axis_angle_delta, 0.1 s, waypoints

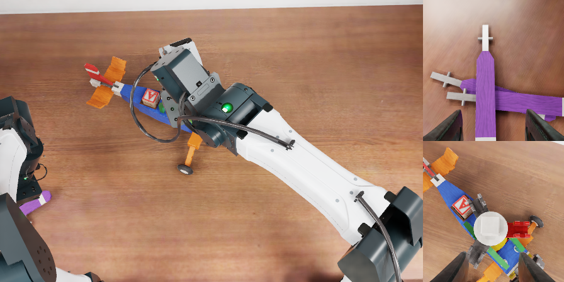R 377 65 245, 62 24 -75, 36 -93 -1, 39. L 220 440 104, -26 52 -81, 86 51 5, 49. Camera 24 20 904, 36 0 -93, -3 -100 -1

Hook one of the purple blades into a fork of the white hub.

right position: 0.0 0.0 0.0; rotation: 0.87 -0.09 0.48 0.3; gripper: 4.0
left position: -0.8 -0.1 -0.9; rotation: -0.26 0.95 -0.19 2.5; gripper: 5.0
